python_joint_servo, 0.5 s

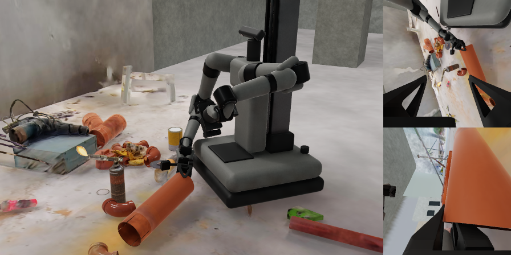R joints -8 36 -57 -94 93 14 -26, 343 91 147, 35 93 -8, 9 -12 -99, 13. L joints -18 104 -9 -113 -40 -78 14, 334 264 451, 3 -79 -61, -10 61 -79, 89. Camera 891 1625 974, -33 -88 -34, -94 35 0
right.servo_j([-0.141, 0.624, -0.992, -1.633, 1.631, 0.244, -0.458])
right.gripper.move(0.013)
left.servo_j([-0.317, 1.818, -0.157, -1.966, -0.707, -1.369, 0.237])
left.gripper.move(0.089)

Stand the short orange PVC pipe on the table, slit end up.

right.servo_j([-0.174, 0.698, -1.007, -1.780, 1.694, 0.230, -0.368])
right.gripper.move(0.000)
left.gripper.move(0.090)
